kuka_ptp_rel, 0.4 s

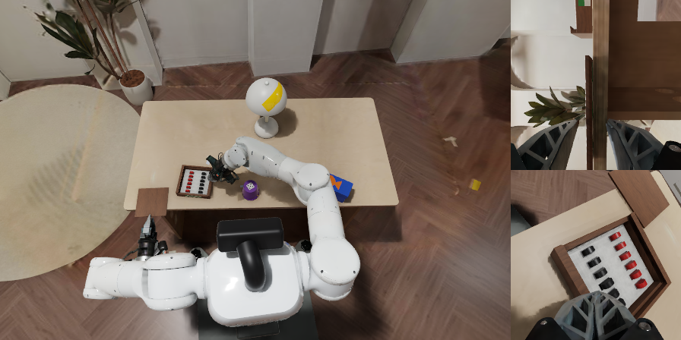R joints -18 -85 -7 -53 9 -15 47, 466 156 68, -3 57 -82, 60 67 44, 0. L joints 73 -32 13 -63 -4 4 85, 330 420 -3, 100 -2 1, 1 0 -100, 26. Camera -133 0 1251, 47 -3 -88, -6 -100 0

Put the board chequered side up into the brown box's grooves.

L: PTP_REL {A1 2.78, A2 -0.04, A3 -7.11, A4 0.52, A5 3.83, A6 -0.11, A7 -3.64}
L: GRIP(26.1)
